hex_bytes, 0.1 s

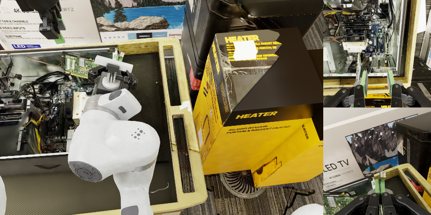R -118 658 454, 9 29 95, 97 20 -15, 3. L -272 606 511, 0 100 -2, -8 2 100, 39. Camera 957, 0 90 43, 100 0 0

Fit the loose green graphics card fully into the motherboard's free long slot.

80E7A38598588567A7FF68008008008008008008D6
